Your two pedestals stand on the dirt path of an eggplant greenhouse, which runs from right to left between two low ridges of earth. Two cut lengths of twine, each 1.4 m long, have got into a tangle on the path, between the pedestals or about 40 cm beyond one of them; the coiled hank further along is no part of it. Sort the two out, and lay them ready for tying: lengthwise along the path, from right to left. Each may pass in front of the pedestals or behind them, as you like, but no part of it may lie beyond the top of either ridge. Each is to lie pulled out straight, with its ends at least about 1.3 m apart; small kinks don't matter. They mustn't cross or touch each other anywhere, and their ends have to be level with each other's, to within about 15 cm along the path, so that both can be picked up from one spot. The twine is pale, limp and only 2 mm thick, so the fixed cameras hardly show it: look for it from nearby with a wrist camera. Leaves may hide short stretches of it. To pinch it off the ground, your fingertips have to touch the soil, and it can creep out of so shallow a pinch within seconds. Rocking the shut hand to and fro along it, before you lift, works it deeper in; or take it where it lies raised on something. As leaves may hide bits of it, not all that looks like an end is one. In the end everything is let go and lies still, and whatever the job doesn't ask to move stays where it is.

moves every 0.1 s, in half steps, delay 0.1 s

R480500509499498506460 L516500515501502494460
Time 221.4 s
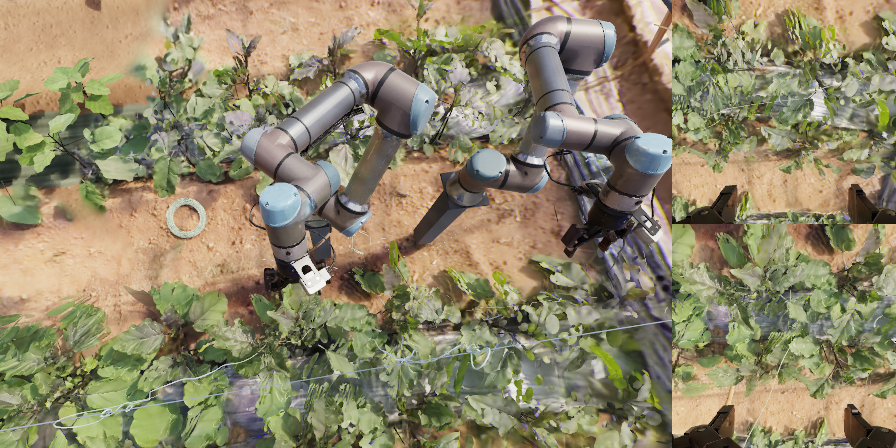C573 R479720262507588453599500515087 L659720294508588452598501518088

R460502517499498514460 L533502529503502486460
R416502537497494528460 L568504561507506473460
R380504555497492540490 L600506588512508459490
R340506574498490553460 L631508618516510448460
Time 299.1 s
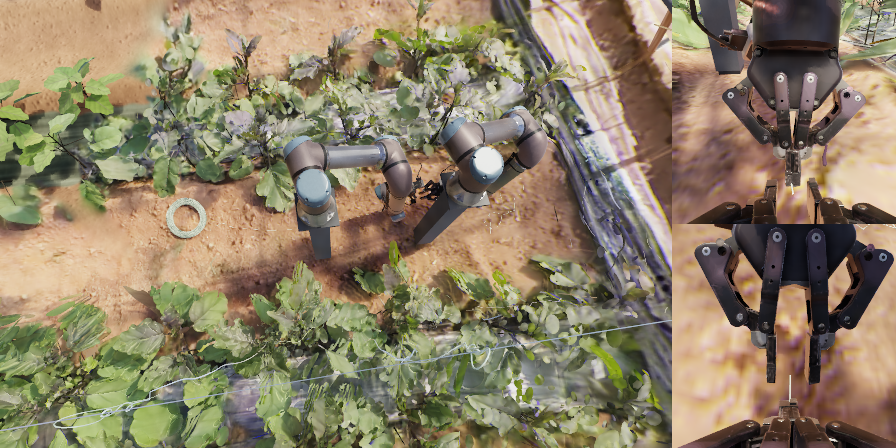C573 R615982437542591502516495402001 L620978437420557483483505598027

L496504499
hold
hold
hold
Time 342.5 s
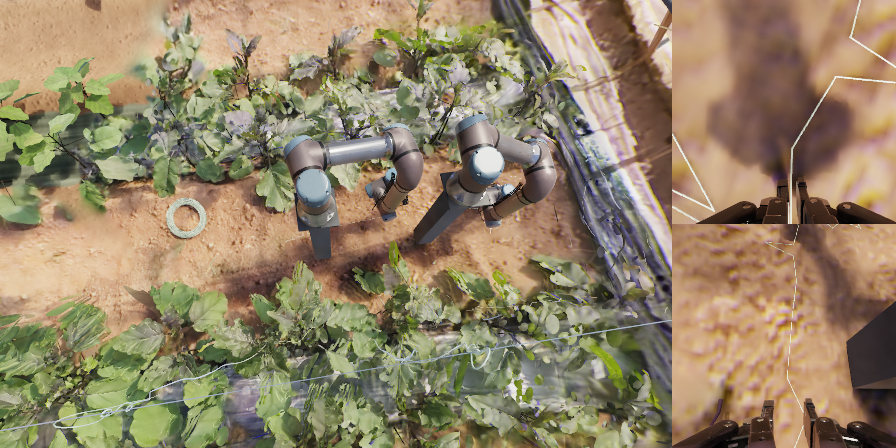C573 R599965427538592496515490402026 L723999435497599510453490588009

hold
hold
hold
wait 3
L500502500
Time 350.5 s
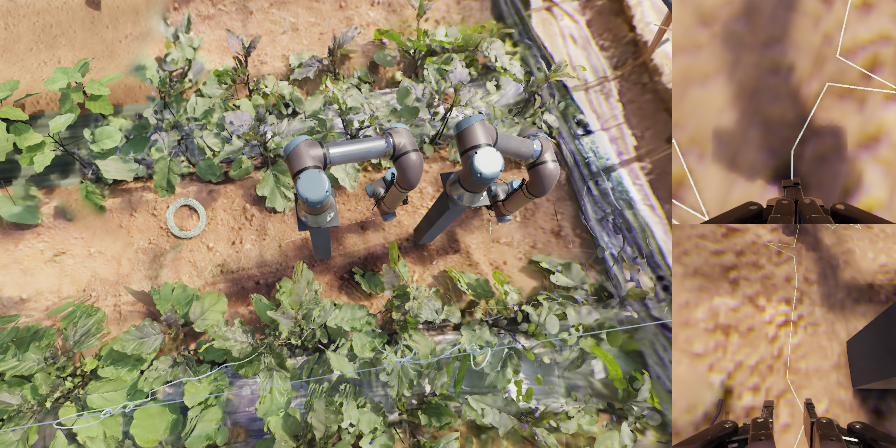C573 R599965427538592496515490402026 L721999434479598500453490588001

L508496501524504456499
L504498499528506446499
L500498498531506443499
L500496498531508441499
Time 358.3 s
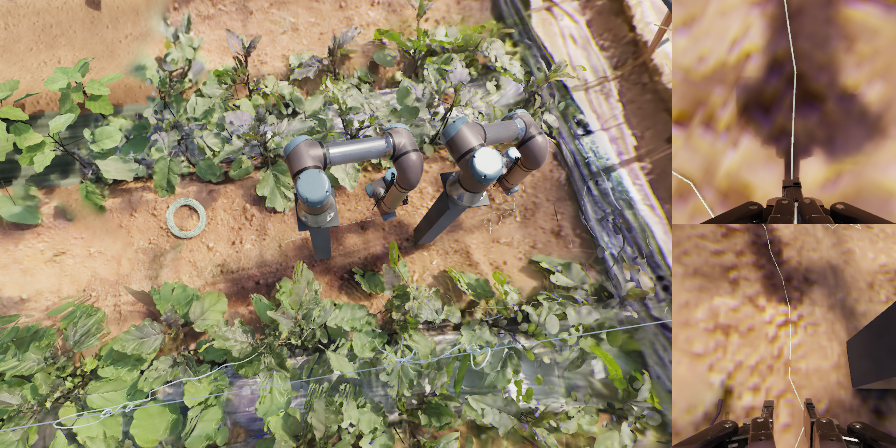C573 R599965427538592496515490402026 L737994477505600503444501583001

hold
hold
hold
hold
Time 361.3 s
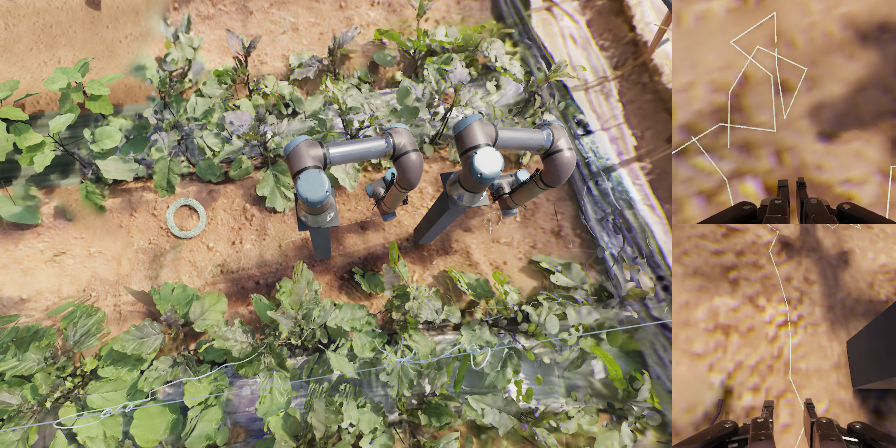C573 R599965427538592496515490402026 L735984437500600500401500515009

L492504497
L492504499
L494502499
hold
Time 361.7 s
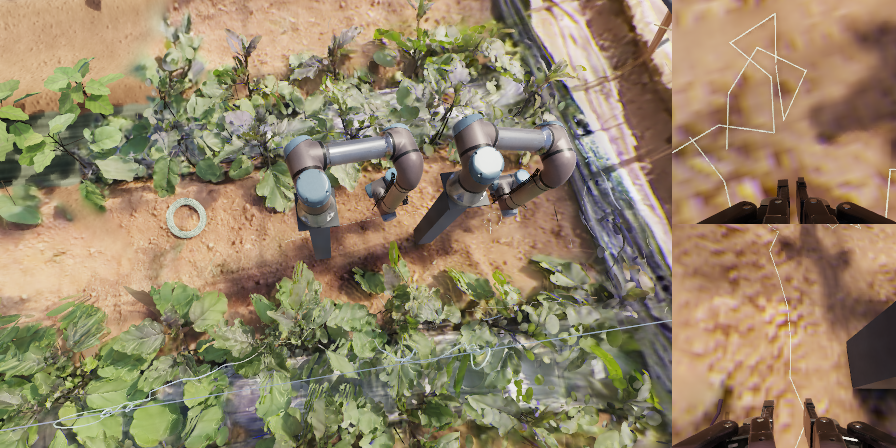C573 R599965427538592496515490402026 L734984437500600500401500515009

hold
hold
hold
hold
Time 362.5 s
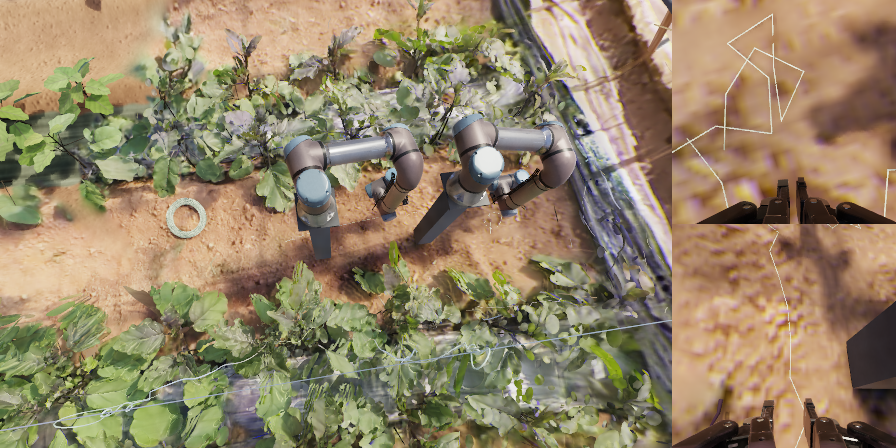C573 R599965427538592496515490402026 L733985437500600500401500515009

L517502495
L532506490
L567514478
L594520465
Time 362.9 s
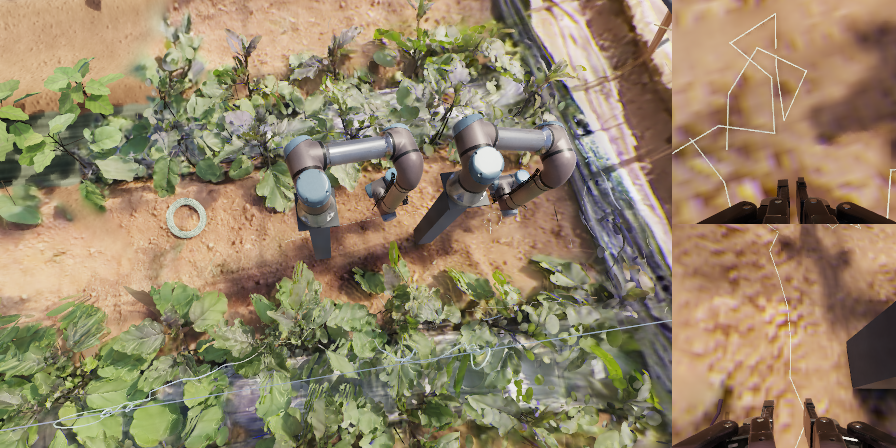C573 R599965427538592496515490402026 L735985436500600500401500515009

L603524460
L603524460
L585520467
L568516472
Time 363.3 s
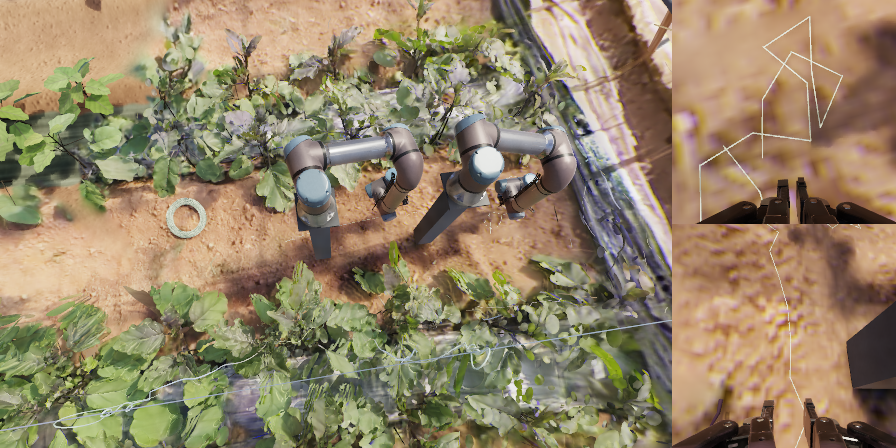C573 R599965427538592496515490402026 L747987432500600500401500515009

L544510482
L527506487
L514504492
L505504495
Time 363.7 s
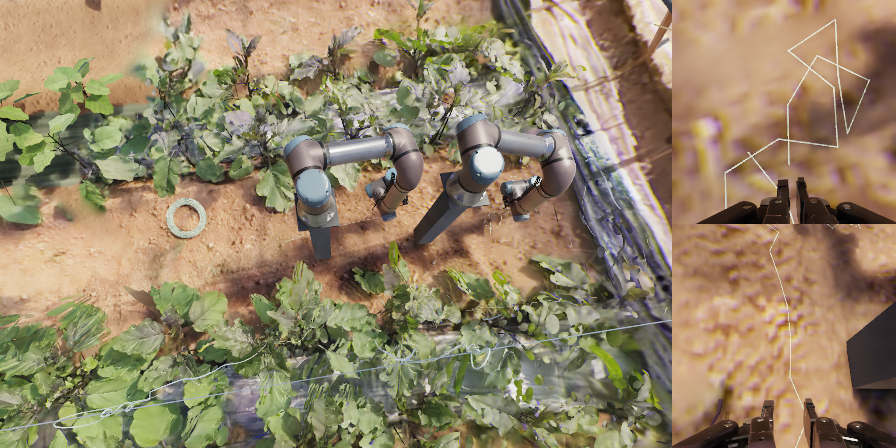C573 R599965427538592496515490402026 L753988430500600500401500515009

L501502496
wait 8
L499508494
L497516485502500498500
L497524475504498499500
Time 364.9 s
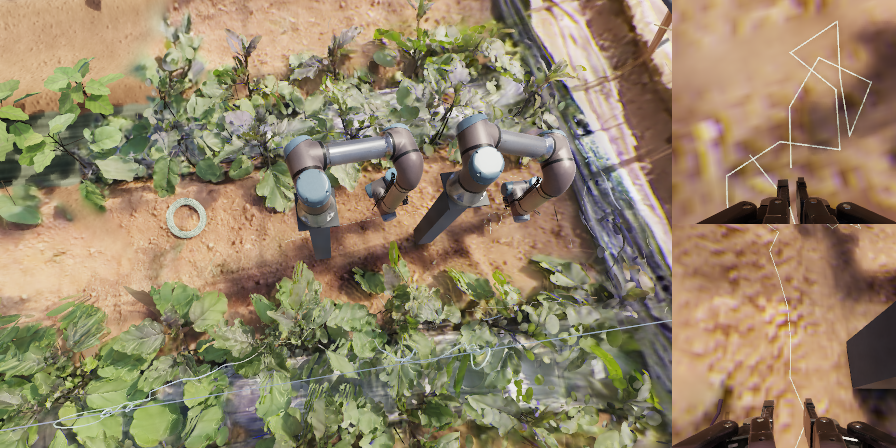C573 R599965427538592496515490402026 L753989429500600500401500515009

L497530471505498497500
L496532467507498497500
L496532467505498497500
L498524475
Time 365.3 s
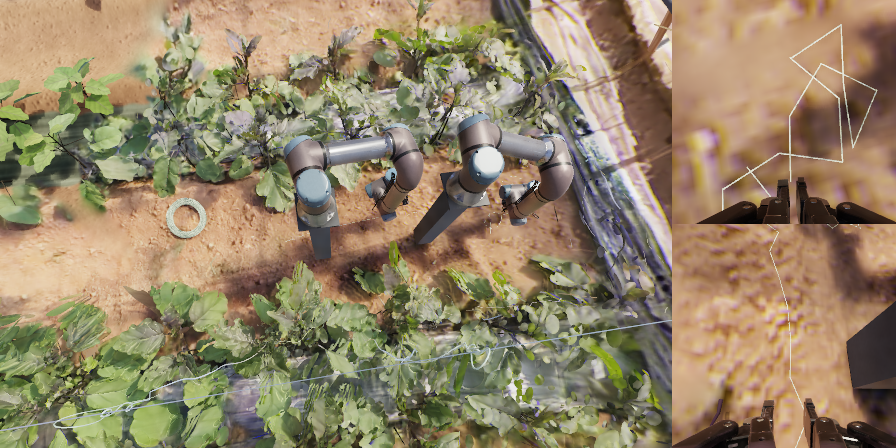C573 R599965427538592496515490402026 L753992426500600502401500514009

L498524475504498499500
L498524477
L498524477504498499500
L498524477
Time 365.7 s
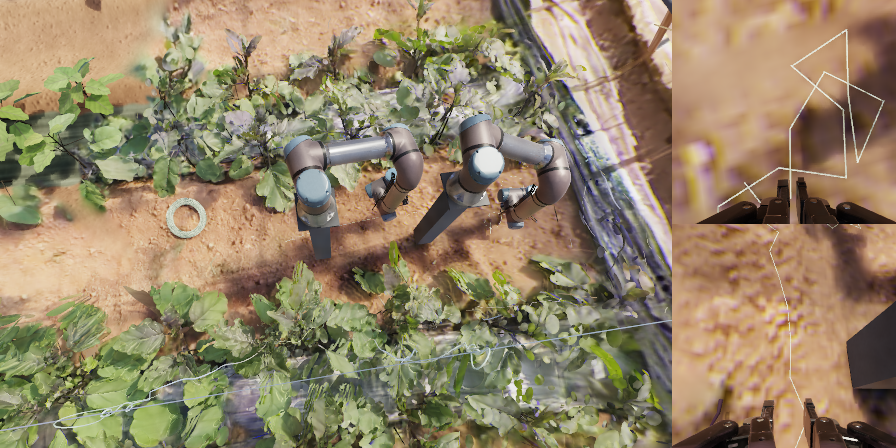C573 R599965427538592496515490402026 L752996423501600503401500513009

L498522477505498497500
L498520479
L497518481
L499516484
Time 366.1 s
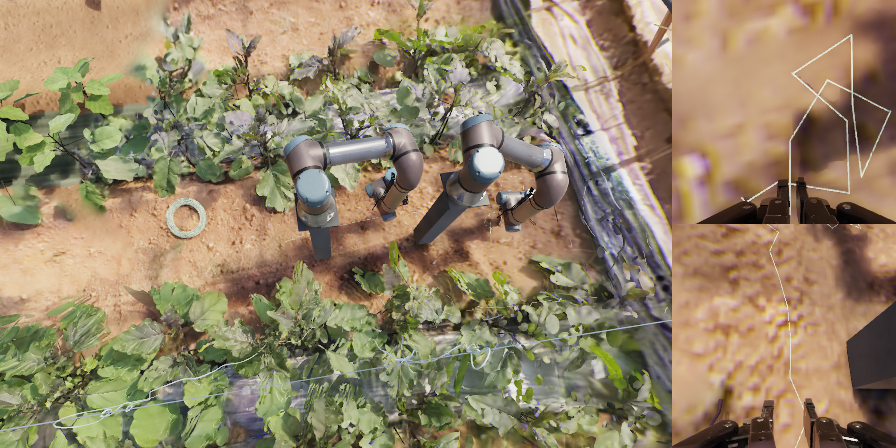C573 R599965427538592496515490402026 L752998420502600505401501513009

L499514484502498498500
L501514486
L500512488
L502510490
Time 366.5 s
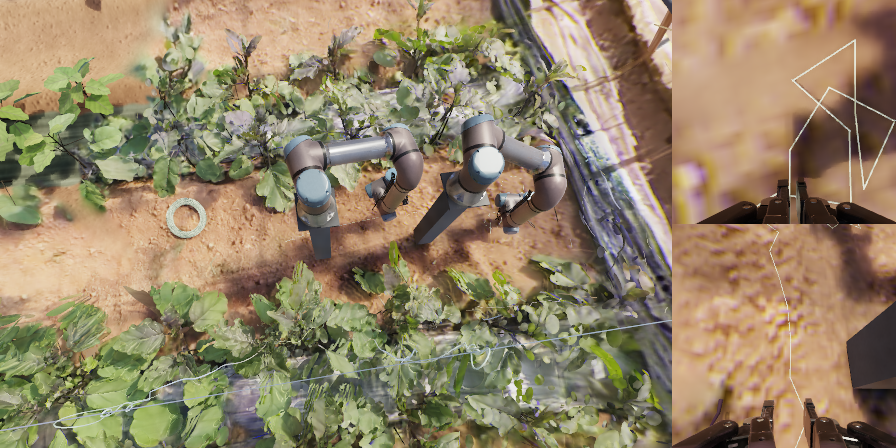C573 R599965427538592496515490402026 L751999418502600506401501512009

L501510494
L503510496
L502510498
L502510500
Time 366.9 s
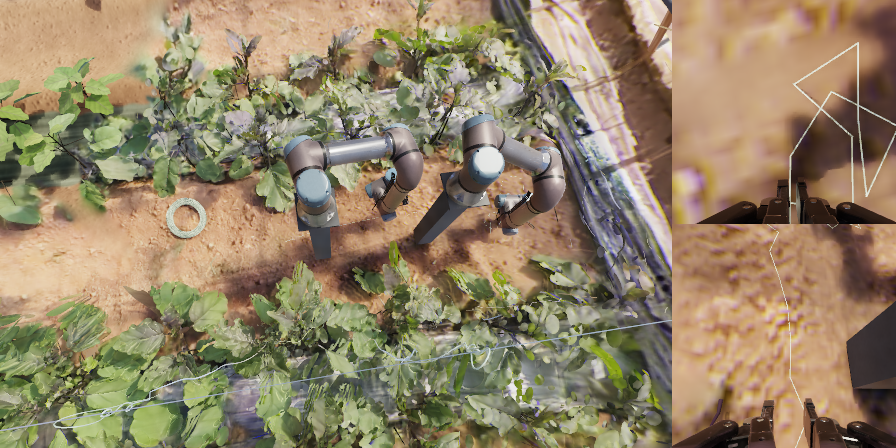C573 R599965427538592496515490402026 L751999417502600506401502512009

L502510500
L502508500
L502508500
L502506502
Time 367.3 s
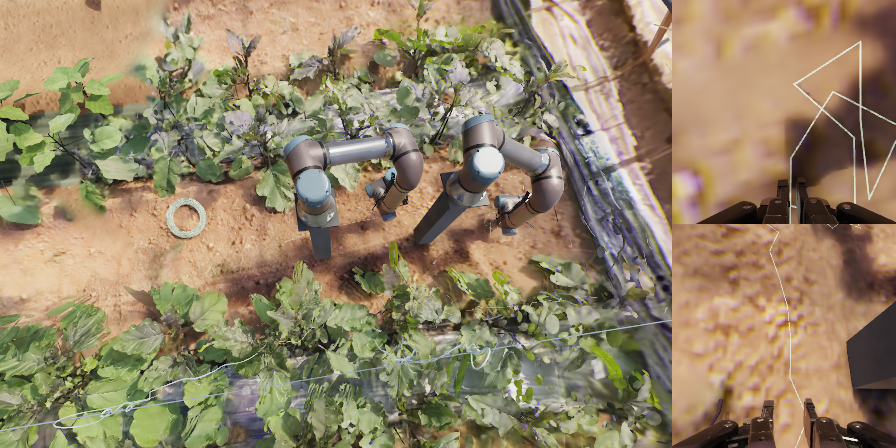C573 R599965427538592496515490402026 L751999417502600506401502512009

L502508502
L502508502
L502508502
L502506502
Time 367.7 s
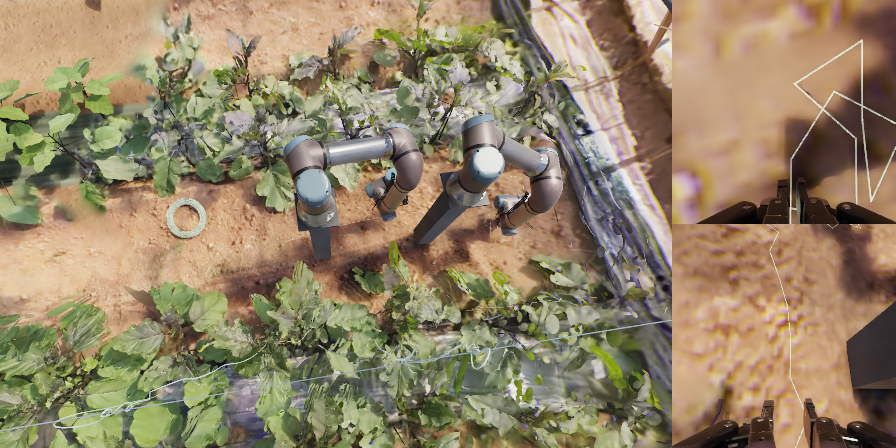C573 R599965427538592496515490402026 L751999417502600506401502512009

L502506502
L502506502
L502504502
L502504502
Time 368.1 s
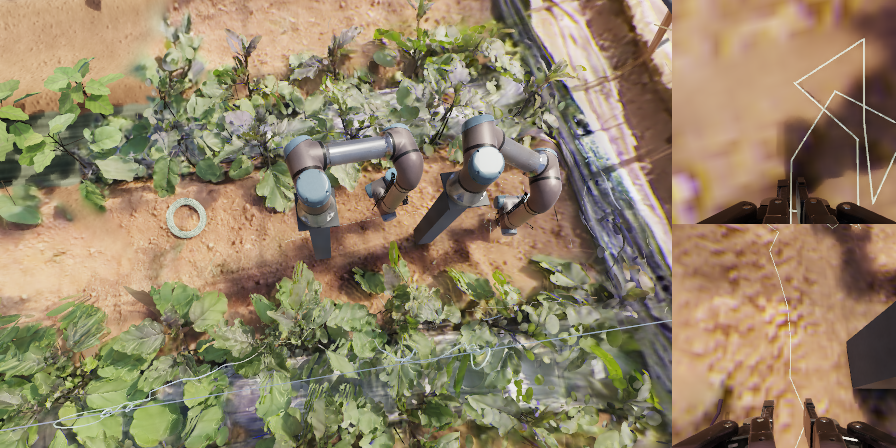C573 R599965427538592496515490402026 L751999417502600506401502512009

L502504502
L502504502
L502504502
hold
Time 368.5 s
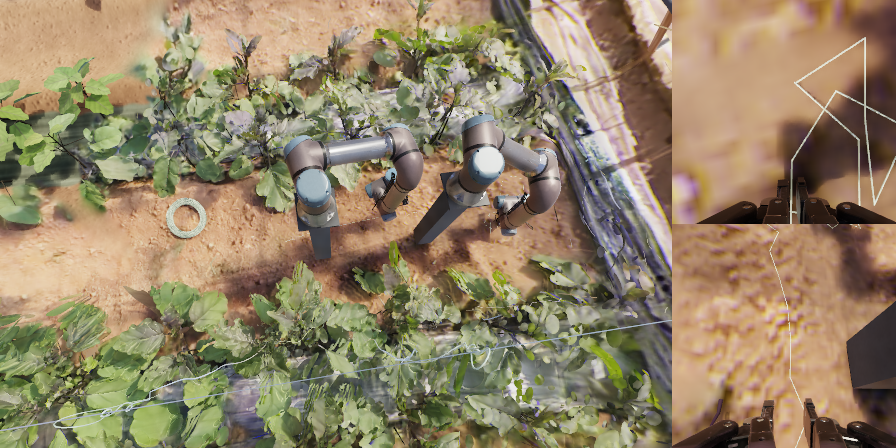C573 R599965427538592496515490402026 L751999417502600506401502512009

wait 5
L500502500
hold
hold
hold
hold
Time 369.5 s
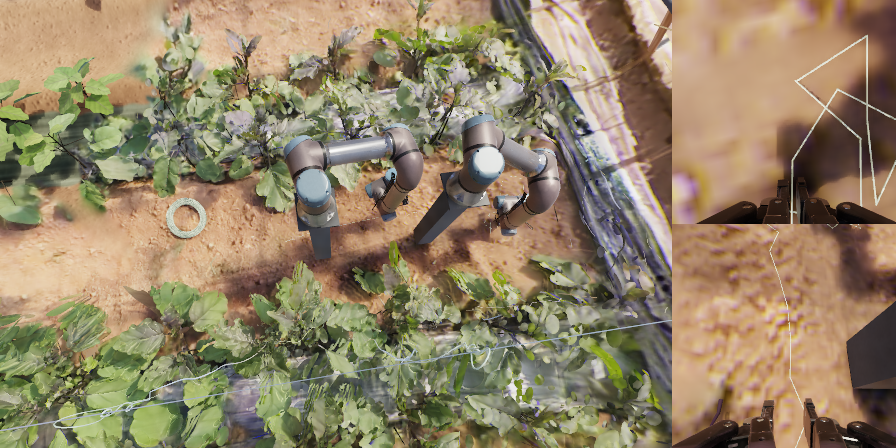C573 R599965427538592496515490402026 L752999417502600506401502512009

hold
hold
L500502500
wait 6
L500502500
hold
hold
hold
hold
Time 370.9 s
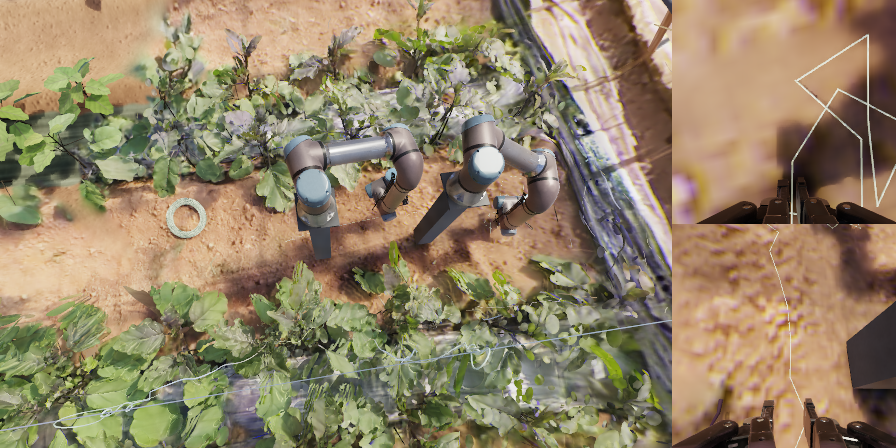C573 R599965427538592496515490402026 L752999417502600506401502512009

hold
hold
L500502500
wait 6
L500502500
hold
hold
hold
hold
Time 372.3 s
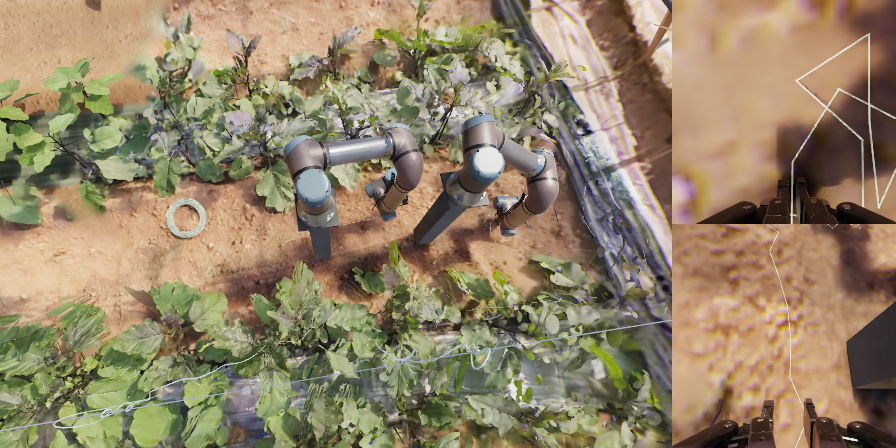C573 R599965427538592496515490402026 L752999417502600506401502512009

hold
hold
L500502500
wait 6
L500502500
hold
hold
hold
hold
hold
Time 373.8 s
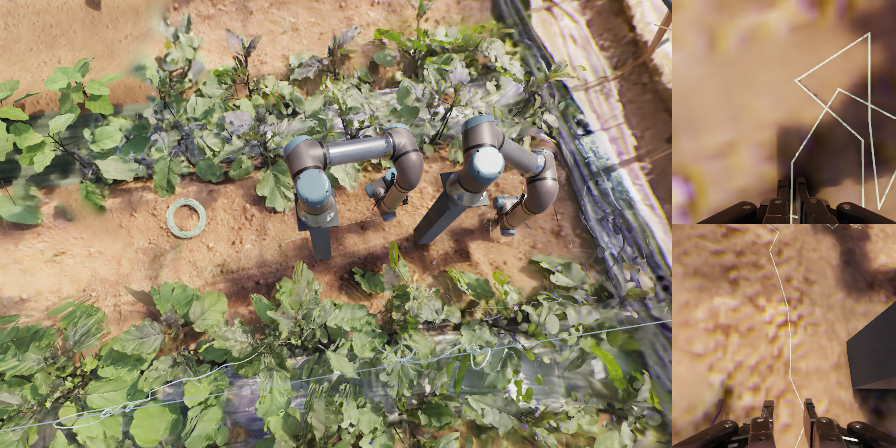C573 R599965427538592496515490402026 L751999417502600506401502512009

L500502500502500500491
L500500500500500500491
L500500500500500500491
L500498500
L499492508
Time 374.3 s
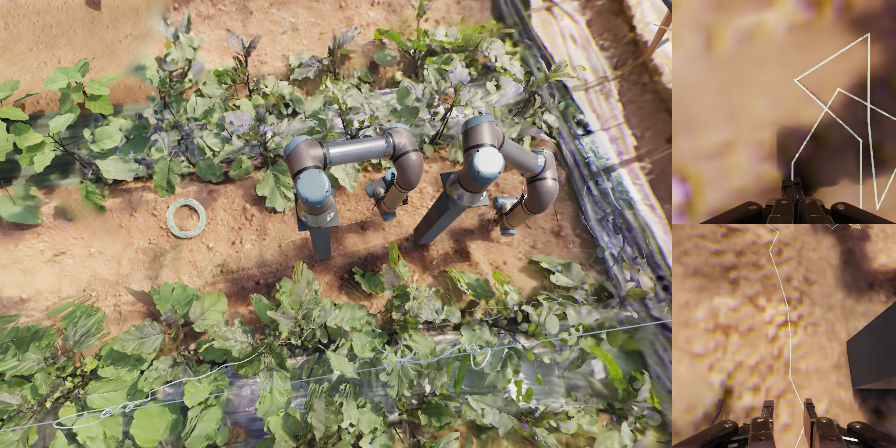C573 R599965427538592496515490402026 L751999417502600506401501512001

L502490509
L502490509
L505492505
L506494503
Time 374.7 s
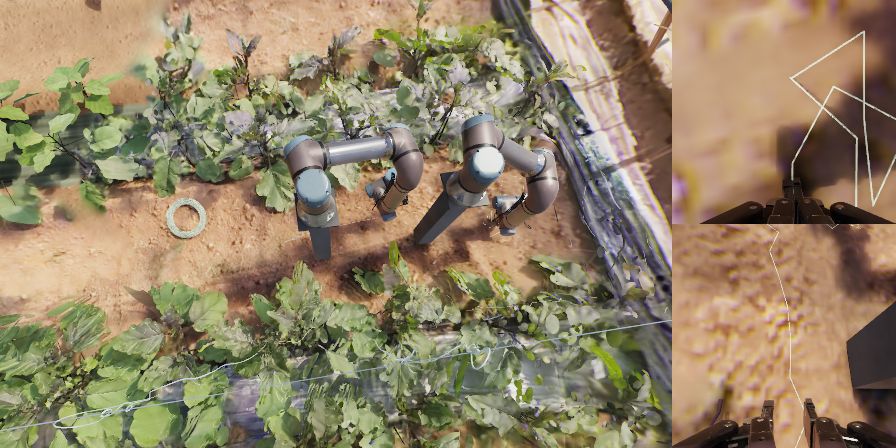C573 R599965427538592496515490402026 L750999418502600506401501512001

L506494501
L506496501
L504496501
hold
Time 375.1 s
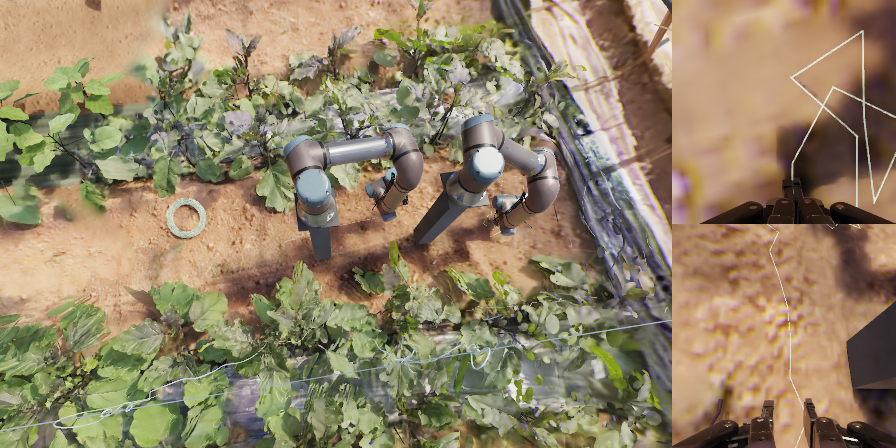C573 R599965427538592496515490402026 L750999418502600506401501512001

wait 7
L500496500
L500492498
L498492498516500499499
L502492498533500496499
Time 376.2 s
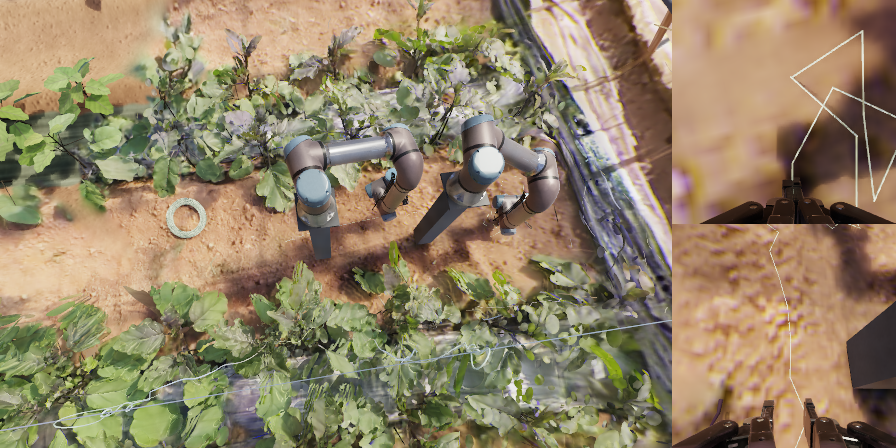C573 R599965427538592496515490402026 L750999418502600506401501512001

L502494498550500493499
L502494500560500493499
L498498500533500496499
L496500501504500499499
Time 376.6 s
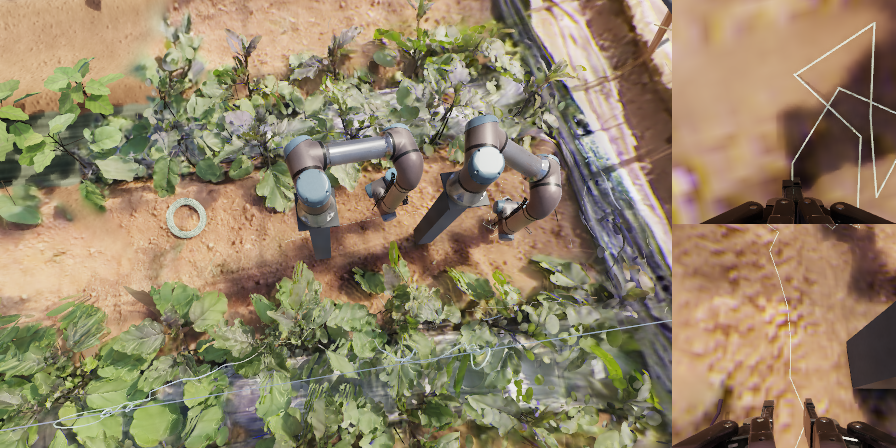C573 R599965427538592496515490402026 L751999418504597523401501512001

L496500499477500502499
L496500499458500505499
L500498500450500505499
L504496501444500506499
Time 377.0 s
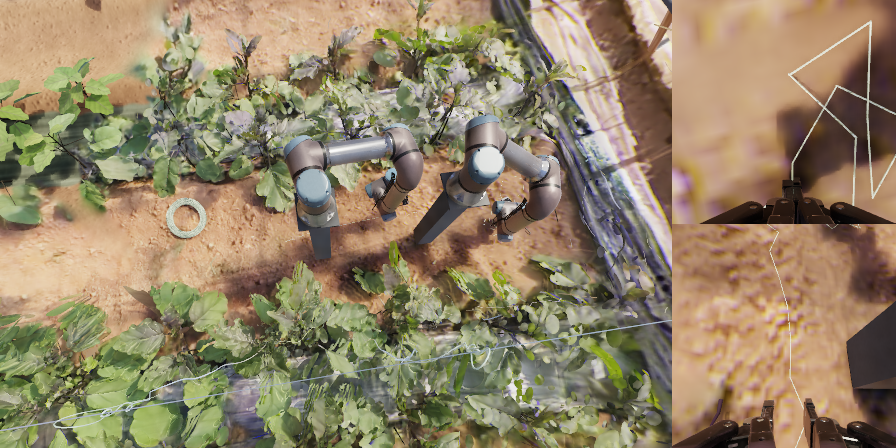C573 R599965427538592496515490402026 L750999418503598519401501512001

L502498500442502506499
L504496501442502506499
L504496501471500503499
L504496501502500498499
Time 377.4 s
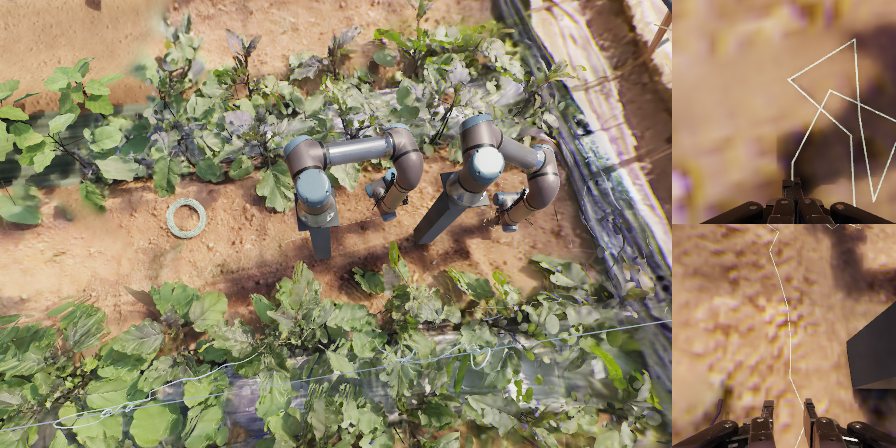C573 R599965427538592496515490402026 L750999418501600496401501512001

L504496501531500496499
L504498501550500493499
L502498500561500491499
L502498500567498492499
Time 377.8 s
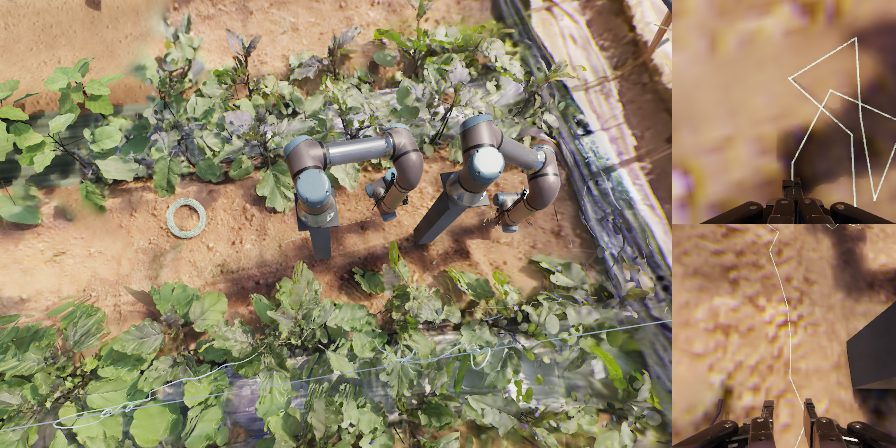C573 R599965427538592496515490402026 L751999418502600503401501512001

L498498500569498492499
L496496499569498492499
L498498500536500494499
L498500500502500498499
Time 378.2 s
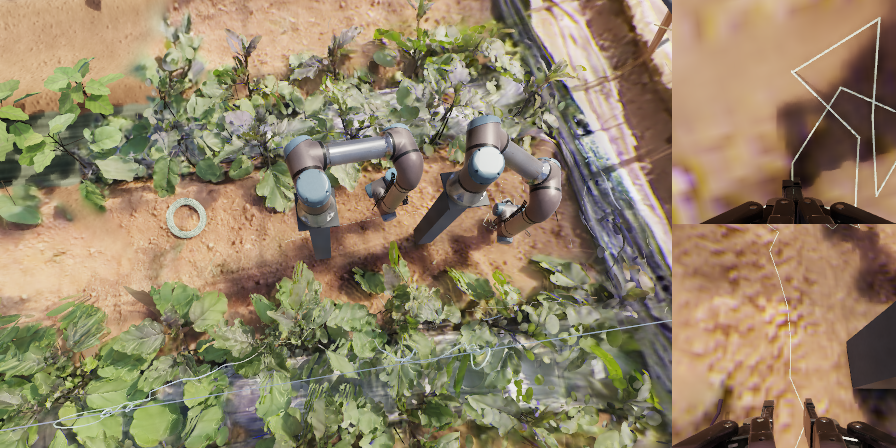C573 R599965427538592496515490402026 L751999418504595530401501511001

L498500500471502503499
L498502502450502505499
L502498502440502505499
L504496501436502506499
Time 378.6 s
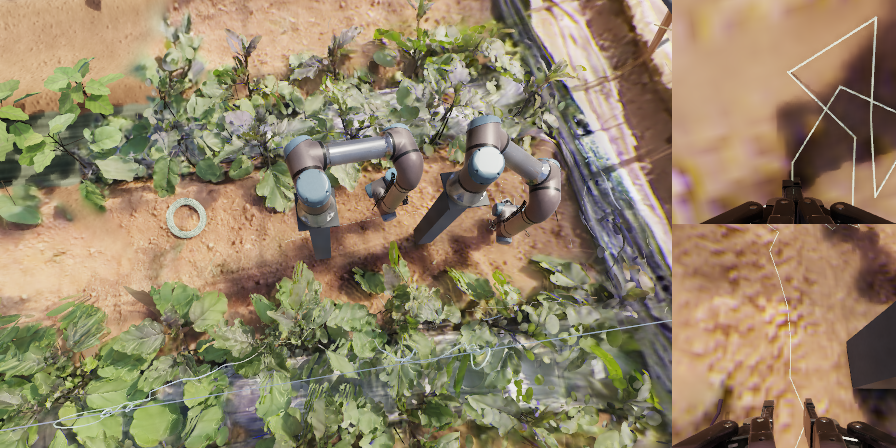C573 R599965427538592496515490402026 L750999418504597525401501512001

L502496500434502506499
L504496501432500506499
L504496501465500504499
L504496501498500500499
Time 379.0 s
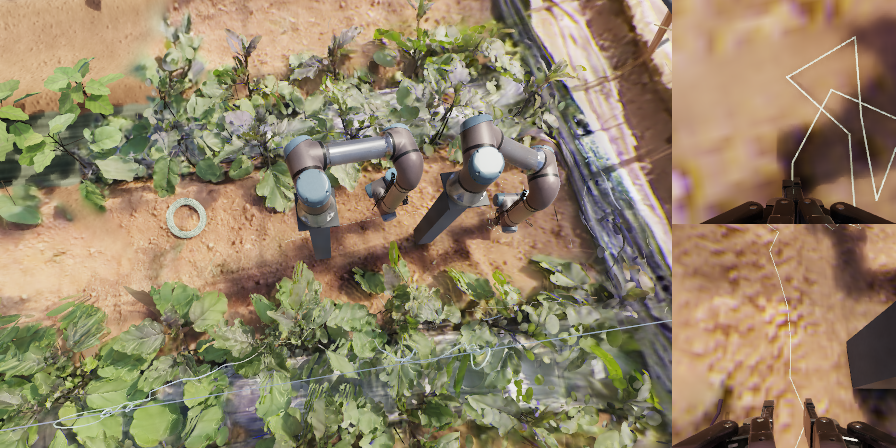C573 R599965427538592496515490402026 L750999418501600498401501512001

L504496501529500495499
L504496501548500493499
L504496499561500491499
L502496500565498492499
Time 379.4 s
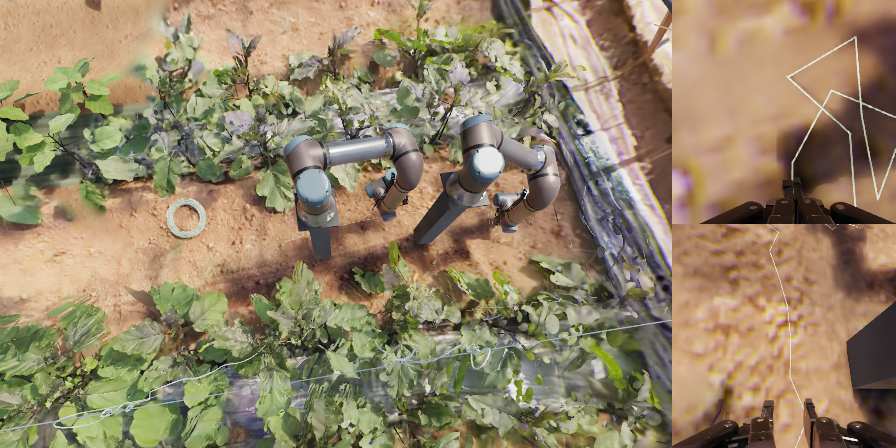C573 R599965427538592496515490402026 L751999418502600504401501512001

L498498500567498492499
L496498499569498492499
L496498499538500495499
L498500500506500499499
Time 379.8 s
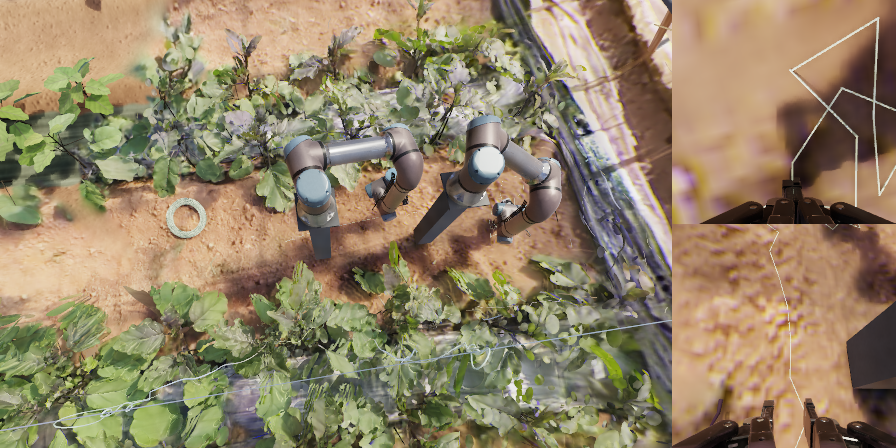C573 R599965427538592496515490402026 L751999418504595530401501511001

L498500500475502502499
L498502500457502504499
L500498502446502506499
L502496500440502505499
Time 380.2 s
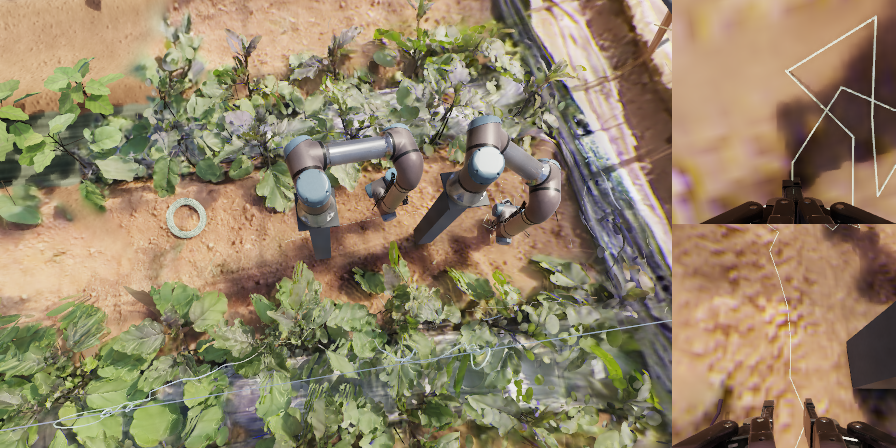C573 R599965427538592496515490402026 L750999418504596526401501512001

L500496502438500507499
L500496502438500507499
L500496500438500507499
L500494500438500507499
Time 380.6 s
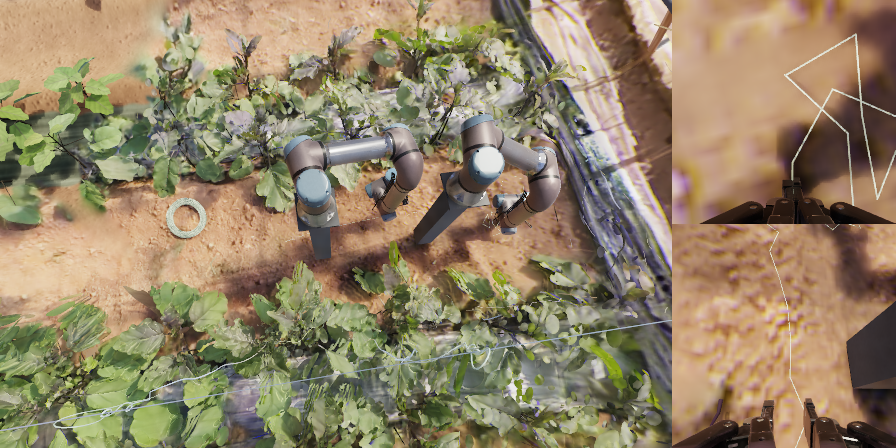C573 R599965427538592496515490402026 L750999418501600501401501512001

L502494500453500503499
L500496502467500502499
L496500501482500501499
L496502501490500500499
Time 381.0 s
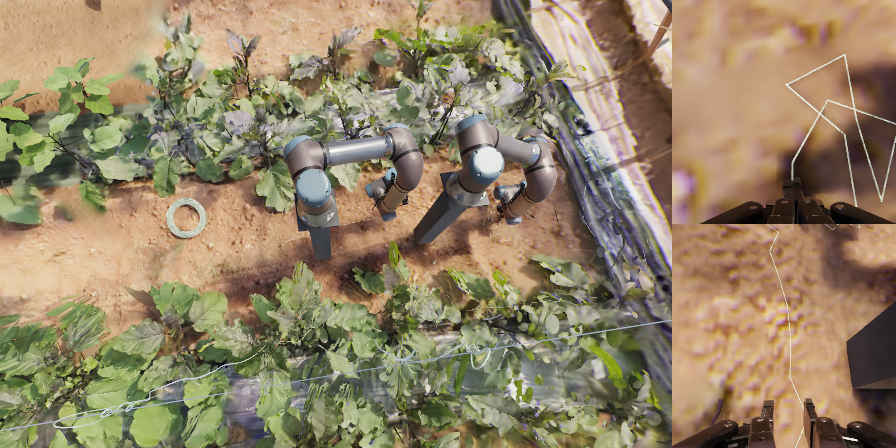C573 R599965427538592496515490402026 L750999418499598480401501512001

L496502501
L496502499
L496502499
hold
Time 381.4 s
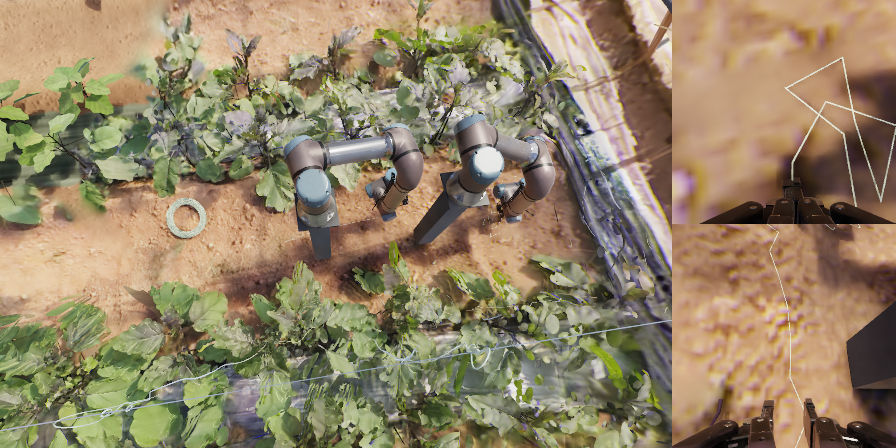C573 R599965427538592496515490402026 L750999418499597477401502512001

hold
hold
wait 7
R487496494498502500483 L499496506506492501499
R472492489496502499483 L498492512512484502499
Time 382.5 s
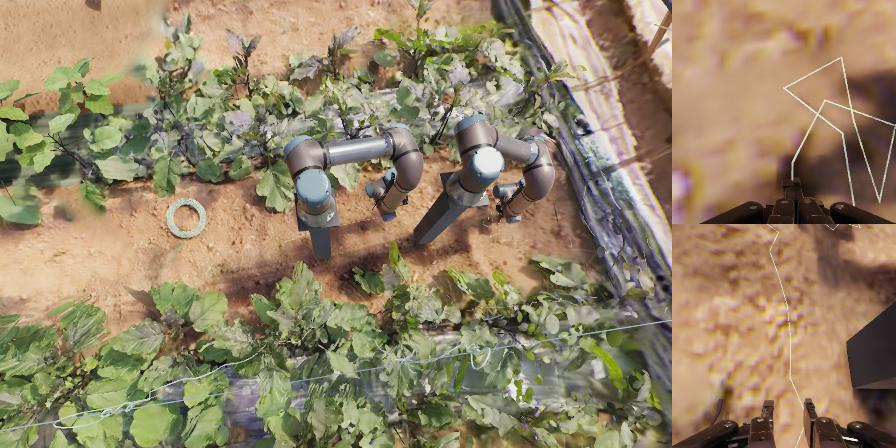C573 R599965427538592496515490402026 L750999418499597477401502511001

R440486475492502501483 L496484524522466504499
R413478464488502500490 L494474533529450505499
R385470452486504499489 L485472538531430506499
R364464442482504499500 L475474538529416507499
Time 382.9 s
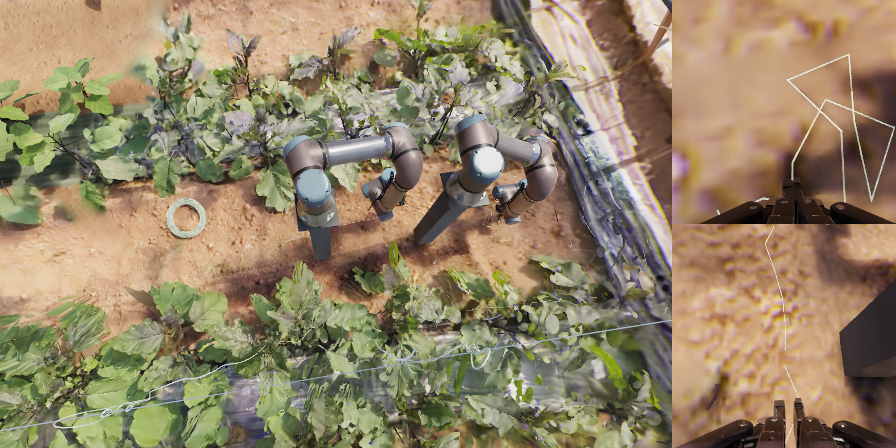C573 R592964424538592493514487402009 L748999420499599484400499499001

R351462438480504500500 L463478534523404506499
R343460434478504500500 L456484530519398506499
R339462434476506500500 L447488525513394505499
R335464433476506500500 L439490519509392504499
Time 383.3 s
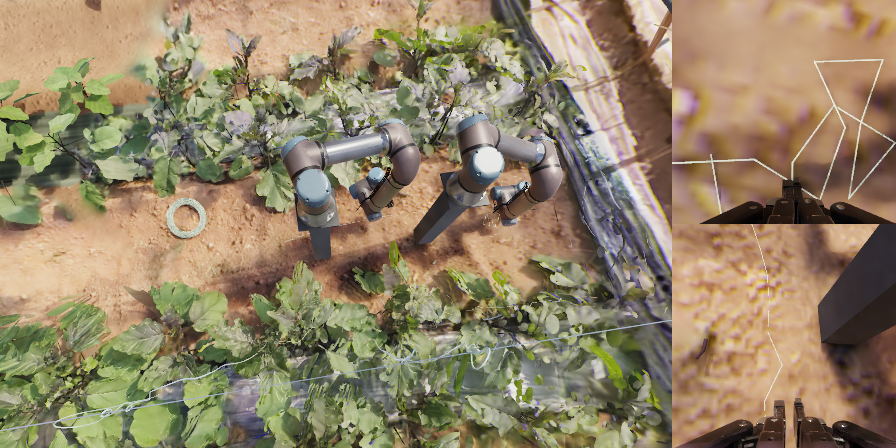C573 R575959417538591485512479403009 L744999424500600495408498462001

R332470432473506501500 L426492513508390503499
R328474431473506501500 L417494507504390503499
R327476433473506503500 L396496499501390504499
R327478435471506503500 L381498494499388504499
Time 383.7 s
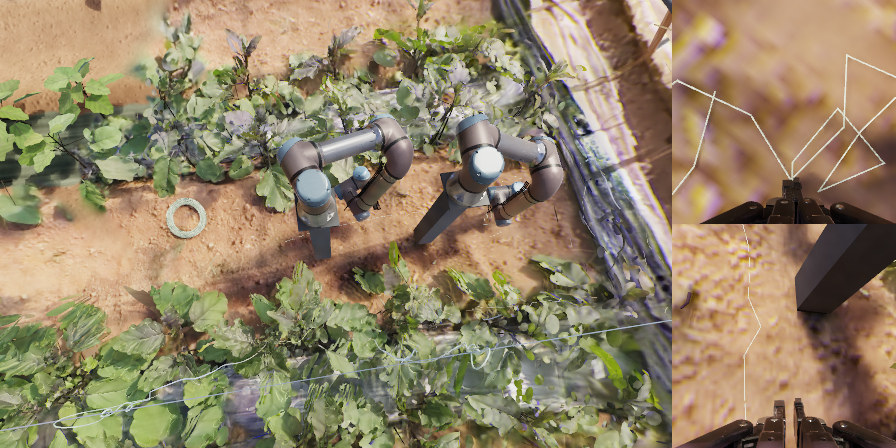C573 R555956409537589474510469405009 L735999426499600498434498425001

R327482435471506503500 L359502484495394505499
R325484435471506503500 L342506477493398507499
R325488437471506503500 L331506471486410508499
R324488439473506503500 L325504468482420509499
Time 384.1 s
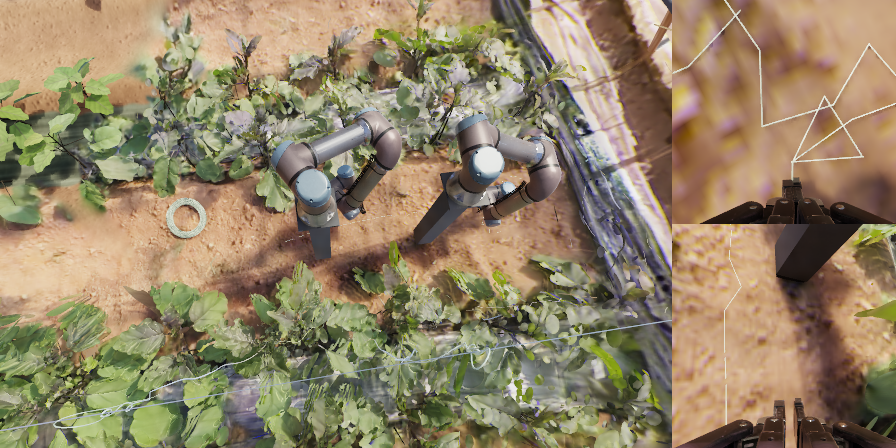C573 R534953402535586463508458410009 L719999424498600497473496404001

R324490441475504505500 L323504465474434507499
R323490443477504506500 L321502465468446508499
R324492449480504507500 L321502465462460507499
R325492455484504507500 L321502465458470505499
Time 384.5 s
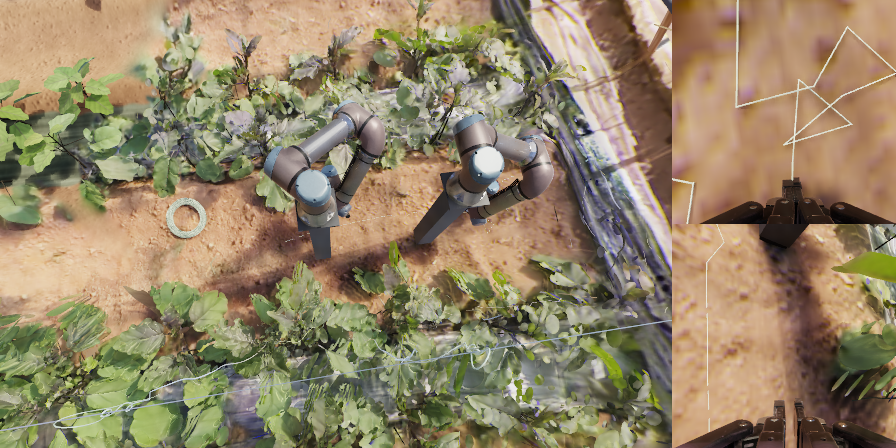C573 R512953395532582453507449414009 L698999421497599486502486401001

R328494460488504508500 L321502465457478502499
R334496463490504508500 L322500463455484500499
R351496468492504509500 L324500463458488498499
R369498474495504507500 L324498463460490497499
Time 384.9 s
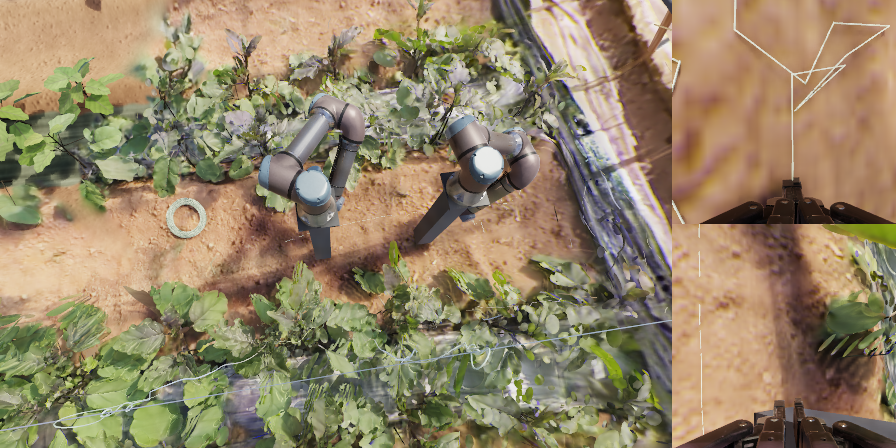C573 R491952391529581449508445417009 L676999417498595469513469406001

R398498479497502506500 L324498463463492493499
R424498484 L324498463467492492499
R451498489 L324498463472494489499
R471498495 L324498461474494487499
